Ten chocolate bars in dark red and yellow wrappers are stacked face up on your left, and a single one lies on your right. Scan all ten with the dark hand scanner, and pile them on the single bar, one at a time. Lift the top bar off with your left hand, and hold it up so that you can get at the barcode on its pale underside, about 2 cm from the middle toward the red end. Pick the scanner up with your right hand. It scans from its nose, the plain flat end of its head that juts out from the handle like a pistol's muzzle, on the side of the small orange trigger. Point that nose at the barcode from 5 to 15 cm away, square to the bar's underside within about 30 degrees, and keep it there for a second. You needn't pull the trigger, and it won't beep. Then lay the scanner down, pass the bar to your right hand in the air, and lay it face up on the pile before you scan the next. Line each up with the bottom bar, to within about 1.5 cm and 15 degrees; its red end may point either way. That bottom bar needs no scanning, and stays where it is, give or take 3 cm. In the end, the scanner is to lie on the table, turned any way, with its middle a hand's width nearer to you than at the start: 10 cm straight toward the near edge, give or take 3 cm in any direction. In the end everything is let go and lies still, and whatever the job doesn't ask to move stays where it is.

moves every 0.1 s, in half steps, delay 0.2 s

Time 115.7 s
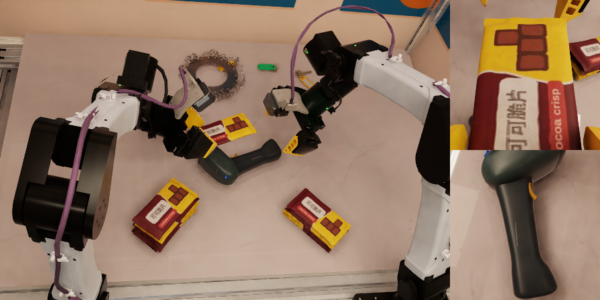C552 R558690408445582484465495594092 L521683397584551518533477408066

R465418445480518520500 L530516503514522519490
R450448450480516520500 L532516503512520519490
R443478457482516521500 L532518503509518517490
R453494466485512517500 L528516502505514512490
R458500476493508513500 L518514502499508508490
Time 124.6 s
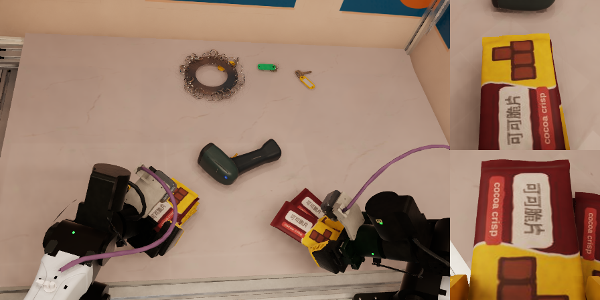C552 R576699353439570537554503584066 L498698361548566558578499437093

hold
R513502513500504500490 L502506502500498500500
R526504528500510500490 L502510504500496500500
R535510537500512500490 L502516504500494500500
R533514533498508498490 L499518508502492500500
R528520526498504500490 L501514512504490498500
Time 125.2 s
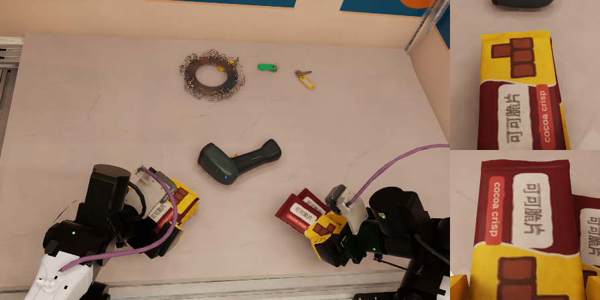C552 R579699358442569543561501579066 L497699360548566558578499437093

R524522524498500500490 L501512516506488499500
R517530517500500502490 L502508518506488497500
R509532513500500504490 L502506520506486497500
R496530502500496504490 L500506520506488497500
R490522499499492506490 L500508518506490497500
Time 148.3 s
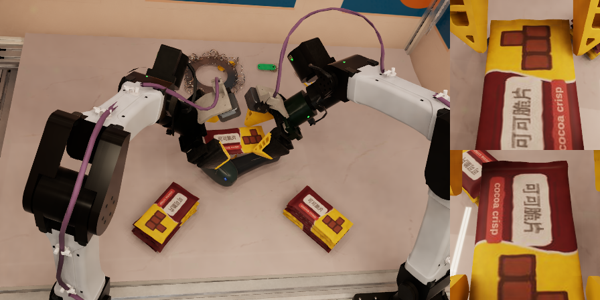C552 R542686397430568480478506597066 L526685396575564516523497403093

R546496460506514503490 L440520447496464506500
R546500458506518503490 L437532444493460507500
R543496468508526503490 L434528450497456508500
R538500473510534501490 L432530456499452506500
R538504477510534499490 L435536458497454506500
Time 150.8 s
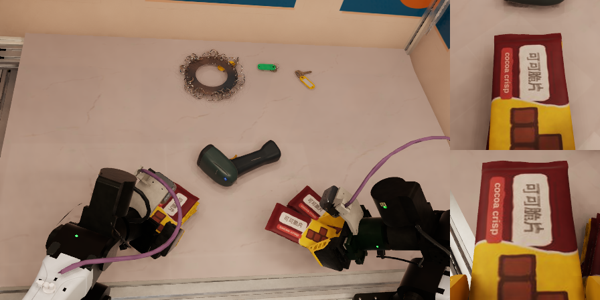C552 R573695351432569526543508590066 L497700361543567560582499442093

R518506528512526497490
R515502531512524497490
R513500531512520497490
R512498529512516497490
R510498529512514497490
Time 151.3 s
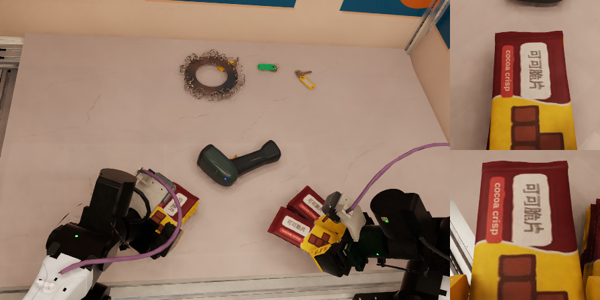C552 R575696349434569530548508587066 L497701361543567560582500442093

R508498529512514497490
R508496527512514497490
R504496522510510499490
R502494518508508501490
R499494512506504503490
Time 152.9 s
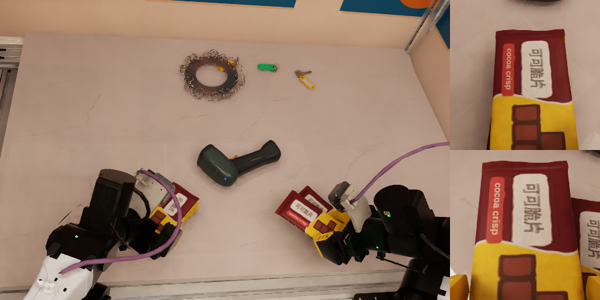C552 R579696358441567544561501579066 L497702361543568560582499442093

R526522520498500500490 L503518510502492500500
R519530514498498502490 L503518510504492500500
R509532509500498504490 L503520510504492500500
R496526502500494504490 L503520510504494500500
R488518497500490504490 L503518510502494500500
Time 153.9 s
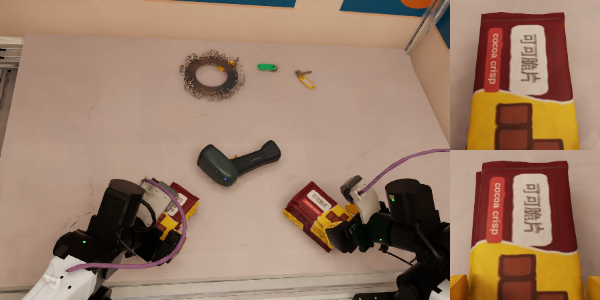C552 R589704367449568552571500570066 L499708361542568560582499443093

R491502491498492504490 L500504504
R493502491498494502490 L500504504
R493500493498494502490 L500502502502498500495
R496500496 L498500502500498500495
hold
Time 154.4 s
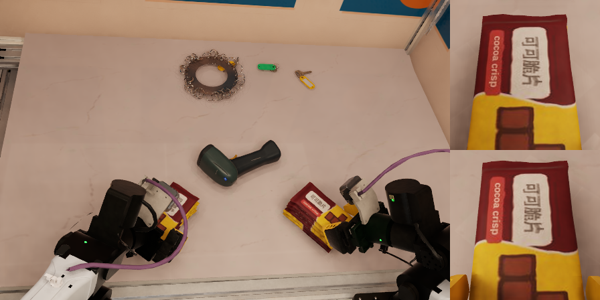C552 R588704366447568551570501571066 L499708361542567561583499444092

hold
hold
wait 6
L500498500500500500491
L500498500500500500491
L500498500500500500495
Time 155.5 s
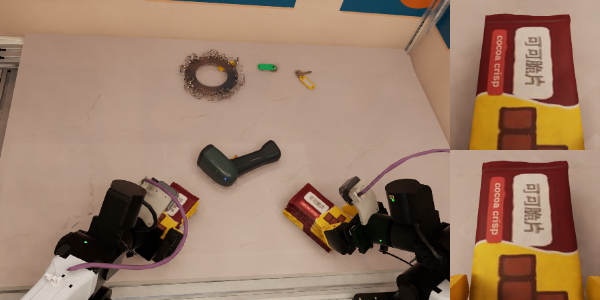C552 R587704365446568550569502573066 L499708361541567561583499445087

hold
hold
hold
R500500500500500500528 L500500500500500500460
R500500500500500500528 L500498500500500500460
R500500500500500500524 L500498500500500500460
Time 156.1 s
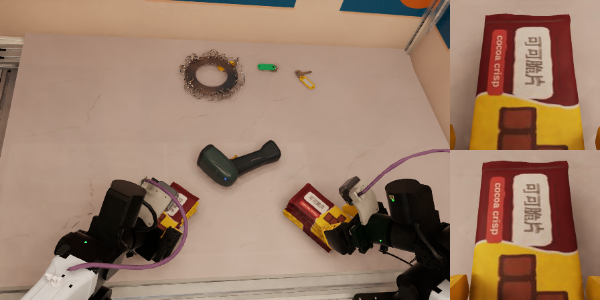C552 R587704365446568550569502573067 L498708361541567561583499445073

L500498500500500500460
L500498500500500500460
hold
R500490500
R500480500
R496462506 L500484504
R491446511 L499468506
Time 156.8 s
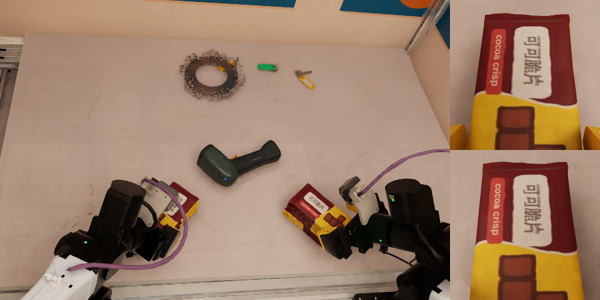C552 R587704365446567550569502573092 L498708361541567561583499445065

R480454524498490496500 L501450512497500492490
R471468534499482492500 L500440520496500482490
R460484541501466488500 L502440522489500469490
R450478548507456489500 L510448519481506460490
R443470555513446493478 L519450516480510454490
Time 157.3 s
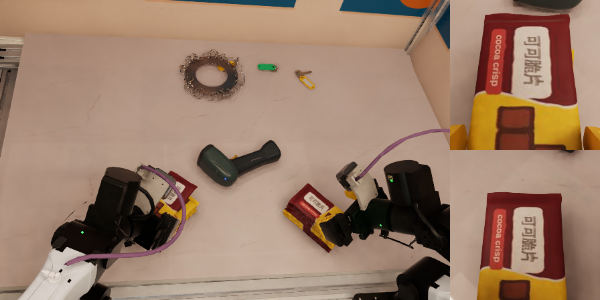C552 R585698369446571545565501576092 L497701364541566563586496449065

R439464557516442495478 L525446516480514450490
R439470555516440495489 L527440516483514446490
R439472551515438493500 L526436520483512444490
R442478549513438493500 L526436520483512444490
R446484548511440491500 L526436520483512444490
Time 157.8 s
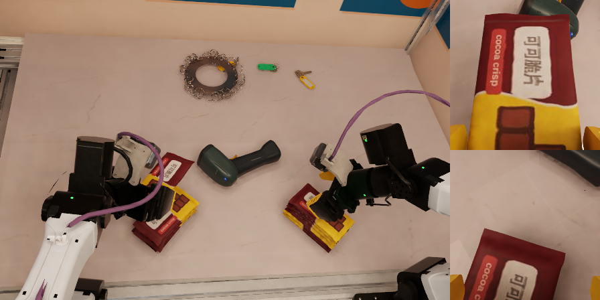C552 R576698379443578527540497592071 L496692370555562556583469453065

R453494538505440488500 L522436522483510444490
R457500530501442484500 L520436522483510442490
R460506525497442484500 L518434526483508442490
R462510519496440482500 L518434528483508442490
R465516515494440481500 L515432531485508444490
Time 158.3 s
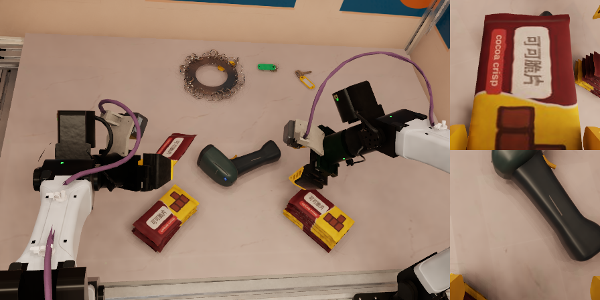C552 R564695393441580514506487599071 L497683377571550549570441460066

R465518509492442481500 L513430533489508445490
R479516490489456485500 L510444525494508457490
R481518482487460485500 L508452521497508464490
R488518479485464485500 L508456521499508470490
R483518485485464485500 L506458523500508474490
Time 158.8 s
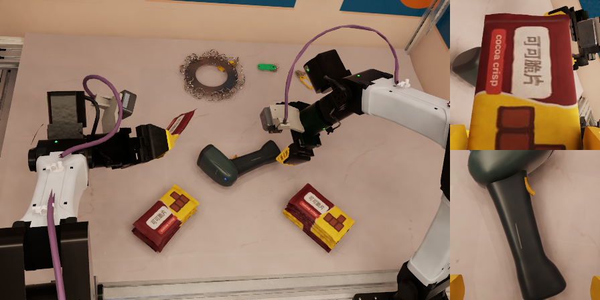C552 R557695404447585501475483595071 L499675383582535545551420470066

R490520481485470487500 L504464518502506478490
R496522476483476487500 L503470510503506484490
R500522474485482487500 L502478504505508488490
R498524476485484489500 L502484502505508490490
R498524476485486489500 L502486502505508492490
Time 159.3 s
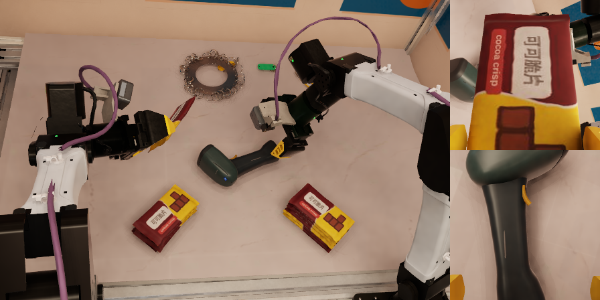C552 R553696408451587493458484589071 L499671386585528545543414473066

R500526480485486489500 L502488500505508492490
R502524480485488489500 L502488500507506493490
R504520474485490489500 L502490500506506495490
R507518470485494489500 L502494498504504496490
R509516469485496489500
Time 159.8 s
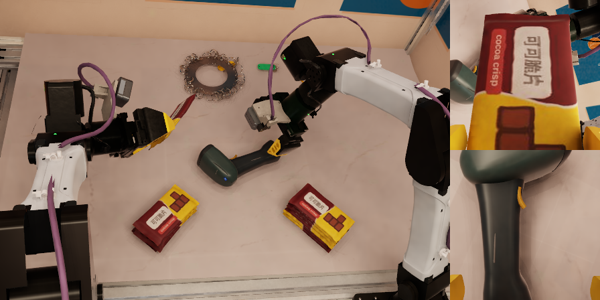C552 R551698409453588490451484586071 L499669386586526544540413472066

R509516471485498491500
R510516473485498491500
R510516473485498491500 L500504500
R508514475487498491500 L500506500
R508510481491498493500 L500506500
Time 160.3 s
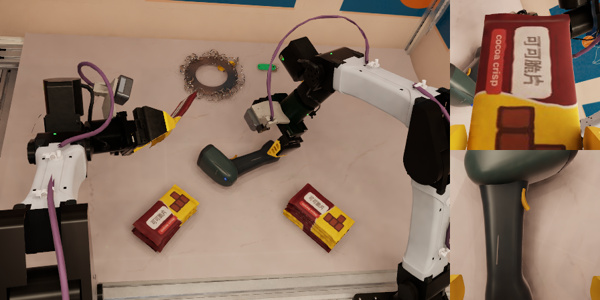C552 R551699408455588488450486585071 L500668386587523543538413469066

R505504486494500496500 L500506500
R504500494 L498504500
L500504500
L500504500
L500504500
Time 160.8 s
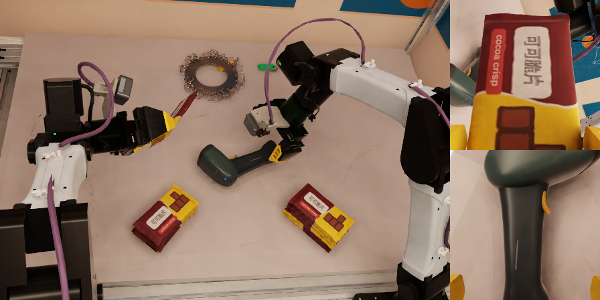C552 R551700405458589483449492585071 L500668386587523543538413469066

L500504500
R496518502 L500504500
R490538499 L500504500
R484560497 L500504500
R480578496
R480584498500500500500
R480580504 L500504500
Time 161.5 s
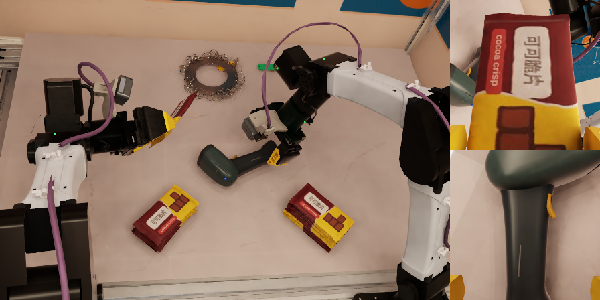C552 R551704404458589482448493585071 L500668386587523543538413469066

R483562509506502503500
R487550509506502504500
R489532509506502504500
R493522509504504504500
R496516506502504502494
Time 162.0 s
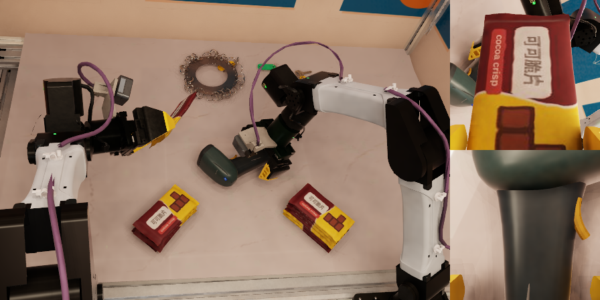C552 R548715403459589481447494584071 L500669386587524543539413470066

R498516502500502502494
R498516500
R498516500
R498514500
R498510498
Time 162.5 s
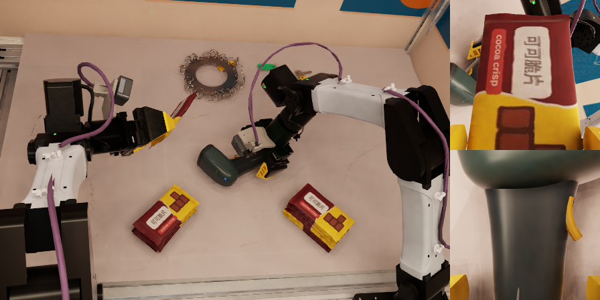C552 R548716404458589482447492585066 L500669387587524543539413470066

R498504500500502500494
R498500500500502500494
hold
hold
hold
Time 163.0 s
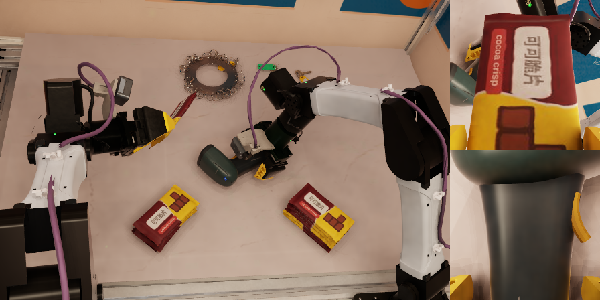C552 R548718404458589483448492585061 L500669387587524543539413470066

hold
R500498498500500500494
R502498500500500500494
hold
hold
hold
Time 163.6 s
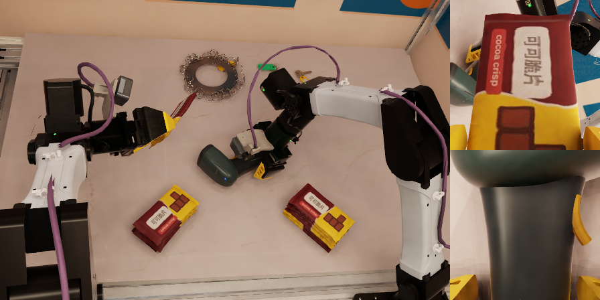C552 R547718404458589483448493585055 L500669387587524543539413470066

hold
R500498500502500500460
R500498500502498500460
R502498500500500500463
R502498500500500500463
R502498498500500500463
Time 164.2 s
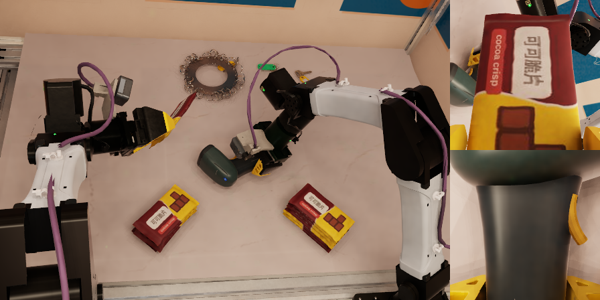C552 R547718404458589483448492585038 L500669387587524543539413470066

R502482498
R502466496
R503438488507494507490
R506410480513488511490
R507384470520480520490
R503364470528474526490
R499362466531472531490
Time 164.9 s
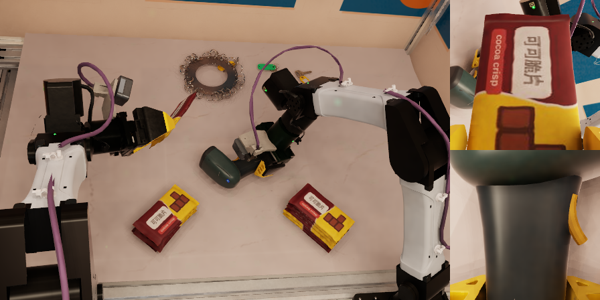C552 R549715402458589483447491584038 L500669387587524543539413470066

R497370460529470533490
R495388459525470532490
R491402463521472532490
R488428475514478527490
R485446483508484521490
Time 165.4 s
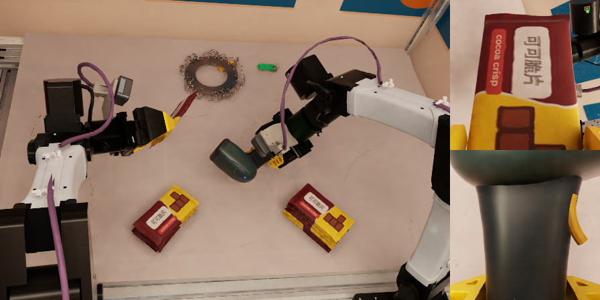C552 R551696397450586492438471573038 L500669387587524543539413470066

R487456491504490518490
R487460493505492516490
R487460493503494516490
R489460493503494516490
R490462495503496514490
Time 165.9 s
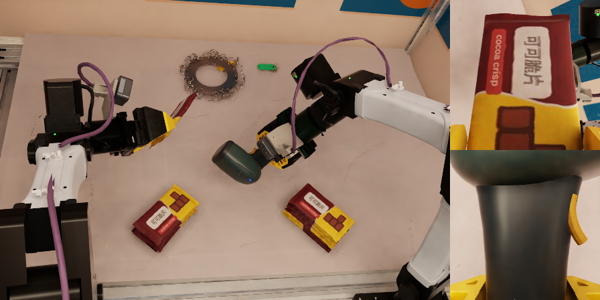C552 R551694395447584491435466568038 L500669387587524543539413470066

R492468497503498510490
R494482499501498506490
R496494502
hold
R500500504
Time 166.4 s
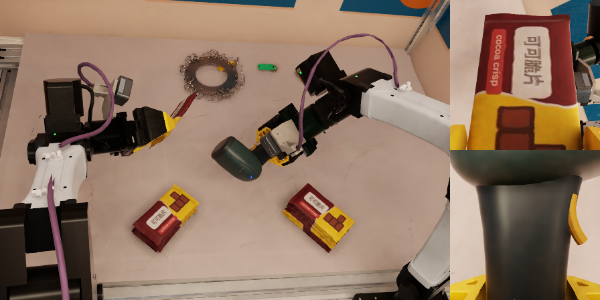C552 R550689393442581491436461566038 L500669387587524543539413470066

R500500504
R499500506
R499500506
R499500506
R500500504
R500502504
R500504502
R502504502
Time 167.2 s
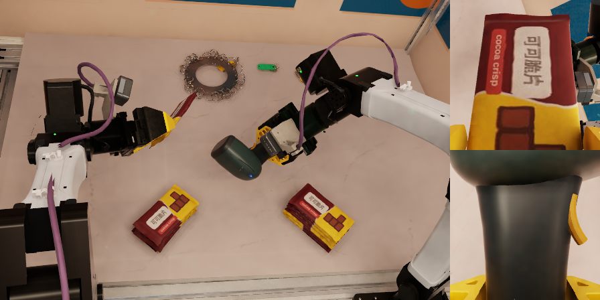C552 R549688393441580491436461566038 L500669387587524543539413470066

R502506502
R502506500
R502506500
R502506500
R502506500
R502506500
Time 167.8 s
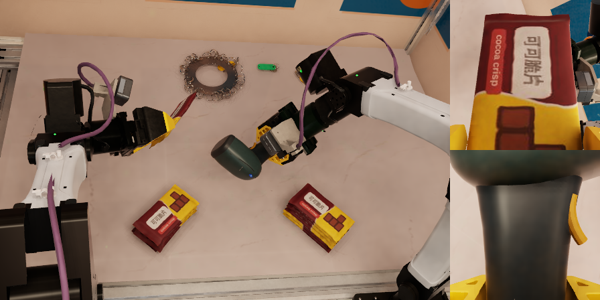C552 R549688394441580491436460565038 L500669387587524543539413470066

R502506500
R502506500
R502506500
R502506500
R500504500
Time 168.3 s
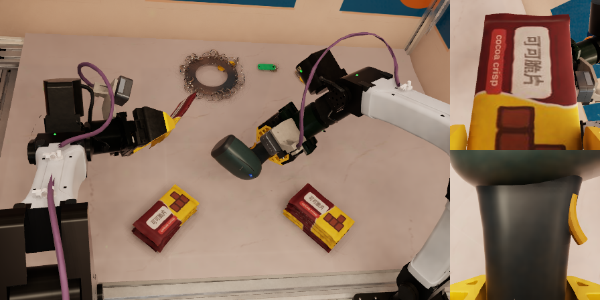C552 R549688394441580491436460566038 L500669387587524543539413470066

R500504500
hold
R499514508495506494490
R499528516491512489490
R497552530485516485490
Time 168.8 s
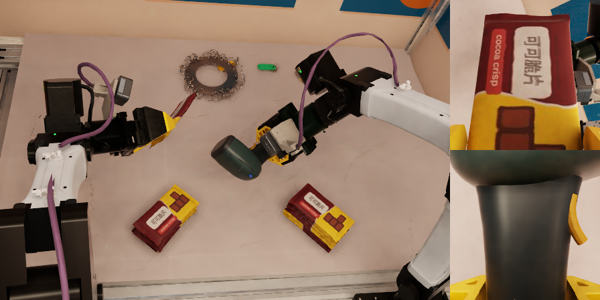C552 R549689394442581490436461566038 L500669387587524543539413470066

R499566540485520483490
R501548534489516487490
R503550536491518487490
R498552542491520487490
R495538536495516492490
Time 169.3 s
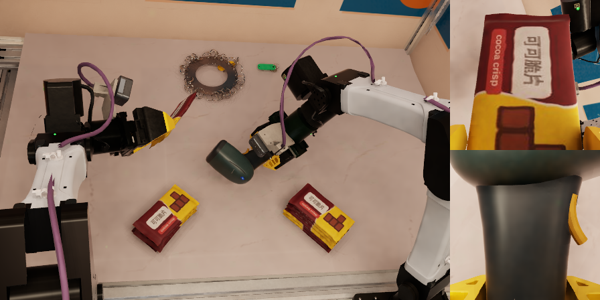C552 R549700397448584485437474573038 L500669387587524543539413470066

R497554534491518487490
R499560536491518487490
R495544536495516490490
R497544530493516489490
R498536526493518487490
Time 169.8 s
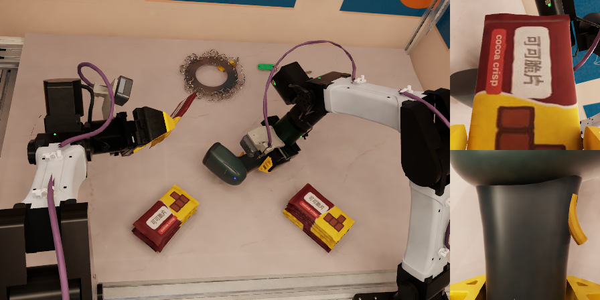C552 R549711402454587482442486580038 L500669387587524543539413470066

R496528524497514492490
R499528516499512492490
R501518508500508496490 L512504503505506506490
R499510510502506496490 L523510508513512511490
R501510508 L533516513522520520490
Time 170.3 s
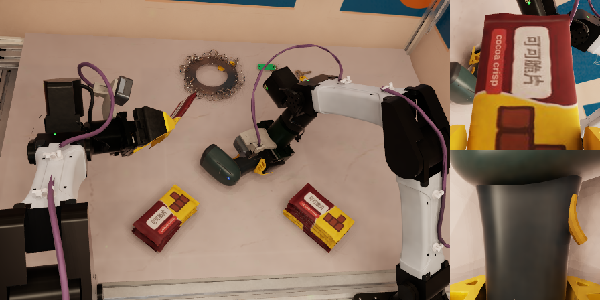C552 R549718405457588481447492584038 L500669387587524543539413470066

R501510506 L536514519534526529490
R501510506502504496533 L536508523541528534490
R501510506502504496533 L534508523545530536490
R503498506502502496528 L535512517545530536490
R508488505 L535516517545530536490
